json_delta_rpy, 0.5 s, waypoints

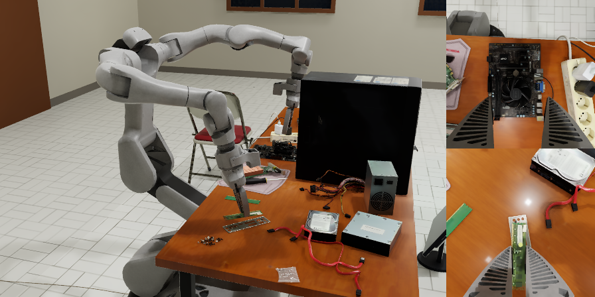R 528 -269 51, 21 15 -97, 64 -77 1, 25. L 497 447 125, -14 -1 -99, -6 100 0, 102. Camera 970 -1662 807, -33 88 -34, 94 35 0

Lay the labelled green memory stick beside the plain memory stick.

{"right": {"position": {"x": -49.0, "y": 94.2, "z": -2.5}, "rotation": {"roll": -0.4, "pitch": 0.3, "yaw": -32.0}, "grip": 0.18}, "left": {"position": {"x": 0.5, "y": 0.4, "z": -0.1}, "rotation": {"roll": -0.2, "pitch": -0.2, "yaw": 0.0}}}
